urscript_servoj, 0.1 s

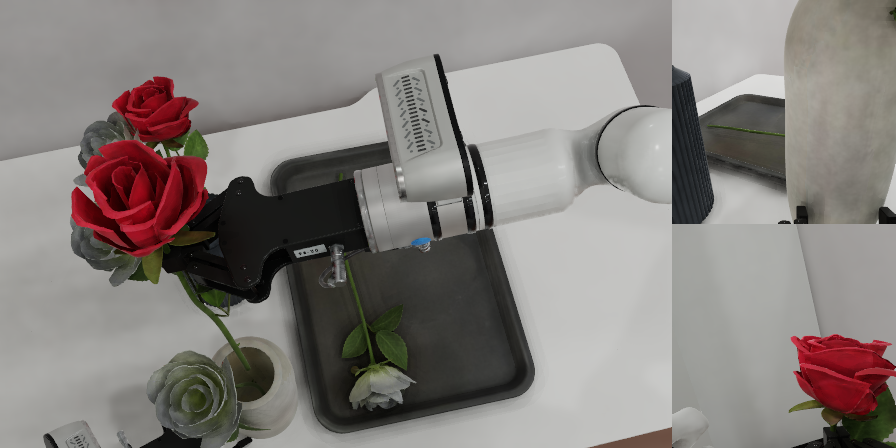R joints 62 57 -125 -108 -26 -23 135, 298 107 539, 7 98 -18, 97 -10 -20, 3. L joints -5 -83 146 60 12 53 -37, 248 141 98, 33 -85 -42, -93 -36 0, 60. Camera 97 39 1039, 37 -9 -93, -23 -97 0
servoj([1.0870, 1.0012, -2.1840, -1.8774, -0.4520, -0.4040, 2.3517]) # right
rq_move(243) # right
servoj([-0.0958, -1.4507, 2.5497, 1.0524, 0.2142, 0.9202, -0.6410]) # left
rq_move(0) # left

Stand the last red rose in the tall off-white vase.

servoj([1.0054, 1.0654, -2.2255, -1.9222, -0.4997, -0.3524, 2.2863]) # right
rq_move(255) # right
